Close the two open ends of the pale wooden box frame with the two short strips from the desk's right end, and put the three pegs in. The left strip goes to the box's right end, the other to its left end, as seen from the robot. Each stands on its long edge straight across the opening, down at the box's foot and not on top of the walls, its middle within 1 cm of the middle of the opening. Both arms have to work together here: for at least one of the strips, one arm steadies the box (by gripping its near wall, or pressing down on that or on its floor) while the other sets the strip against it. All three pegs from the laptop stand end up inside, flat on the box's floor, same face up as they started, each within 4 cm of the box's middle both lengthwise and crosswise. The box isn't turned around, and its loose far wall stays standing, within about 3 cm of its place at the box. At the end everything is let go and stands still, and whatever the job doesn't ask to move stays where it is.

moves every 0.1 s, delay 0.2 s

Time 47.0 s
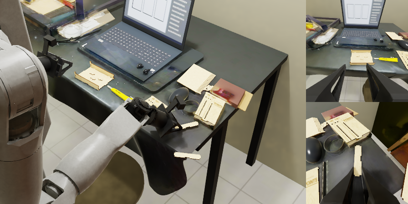C543 R525753487566567533537509408019e423722383 L422728544558544568577495437047e327714421

R459479528524489504500e497498471 L566494490472507498500e517519578
R457491527520486512500e504499476 L568496489473508497500e500514596
R461492523515482517500 L571499488472510496500e499510604
R467487523514482517500 L578503485473508492500e518507582
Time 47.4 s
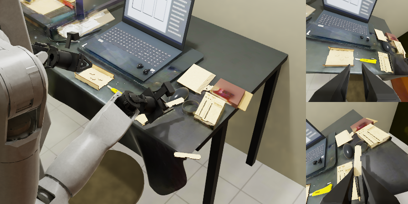C543 R510741499554557562548539422019e421721377 L445726539566559547572470438030e341720432

R466482529516482516500 L589502481474507487500e534505561
R471486524513486512500e520502495 L591499481476504484500e544504543
R478490519511490509500e521501492 L582496486480501484500e546502527
R487494511507493504500 L558499491487500490500e533500518
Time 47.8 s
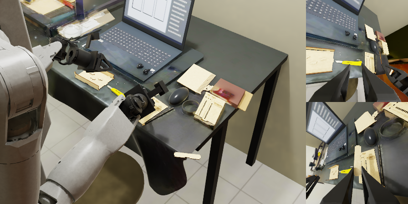C543 R494738509521552583552566445019e423721374 L466728534574561527564447444030e344722451

R493494507505496502500 L536502494492500495500
R494493507504498502500 L518507496496500498500
R494493506504498502500e509500497 L511511497e496499516
R496495505503499501500e511500495 L507508496e489499521
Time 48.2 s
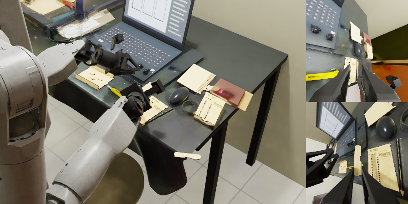C543 R489737513509546588551574456019e429722371 L488726529583554516554430453030e356723459

R498495503 L503508497
R501495502 L499504508
R500495502 L501503503e493498514
R500495502 L500503500e493499513
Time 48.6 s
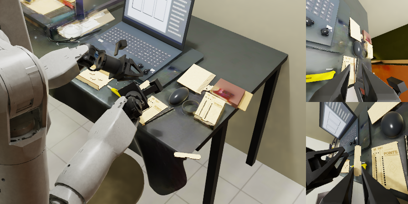C543 R487737514507544590550576459019e431722370 L490730527583554515554429455030e354722463

R500494502e505500498 L499502501
R500495502e505500498 L497502506
R501496501 L499501502
R501498500
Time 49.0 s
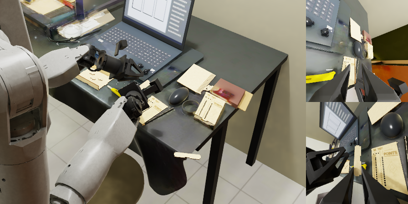C543 R487737514507544590550576459019e431722370 L490730527583554515554429455030e353722466

R499498500
hold
hold
hold
hold
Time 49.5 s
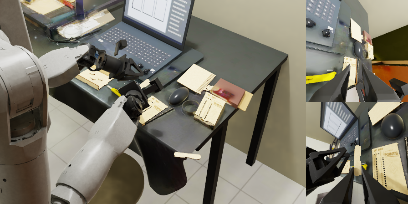C543 R487736514507543590551576459019e432722370 L490730527583554515554429455030e353722466

L503505495499500500492
L505509490499500500492
L506511490499500500495
L507509490e496499505
L505507494e495499508
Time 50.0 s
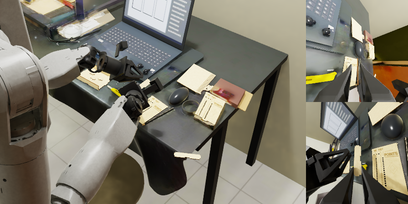C543 R487736514507543590551576459019e432722370 L491732527582555516555430455022e353722466

L502507496
L500502503
L500499502
hold
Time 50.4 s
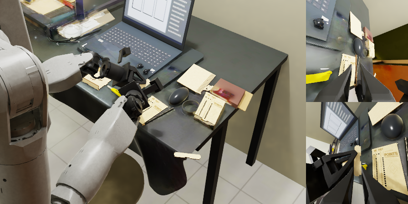C543 R487736514508543590551576459019e432722370 L493736523582555514555429456022e352722467

hold
L500499500500500499478
L500499500500500499478
L500500500500500500492
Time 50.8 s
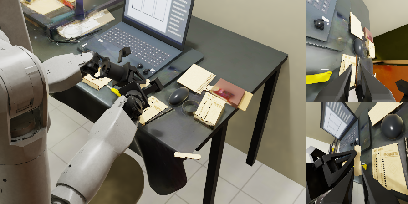C543 R487736514508543590551576459019e432722370 L493735523583555514555429456015e352722467

hold
hold
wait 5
R500500501500499500514
R500500500500499500510
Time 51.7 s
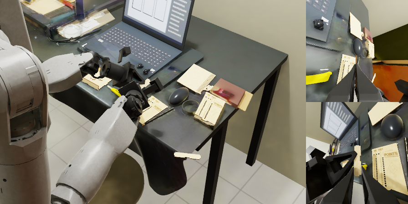C543 R487736514508543590551576459018e432722370 L493735523583554514554429456002e352722467

R501501500500500500507
hold
hold
hold
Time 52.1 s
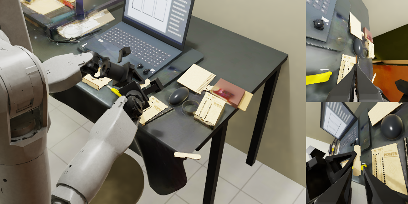C543 R487736514508543590551576459028e433722369 L493735523583554514554429456002e352722467

R505492493 L493506506502500501499
R509484485 L487512511503500503498
R516486477502491495500 L476512519508500510498
R520494473503482491500e566489458 L470509524512499517498
R524507469502475488500e591480449 L468503526516500520499
R530509466503471485500e607470448 L471495526517500518498e486493528
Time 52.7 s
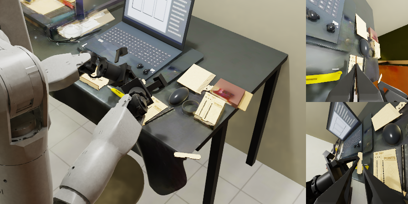C543 R490729511503539592555576466028e437721366 L487740528577561519562438451002e349721471

R533507464504465483508e618459451 L471495526517500518498e486492529
R537506460505461481508e625448454 L467498529517500520498
R543509454505458479506e630439459 L468502528516500519498
R547510449505454478500e630431465 L472503525515500517498
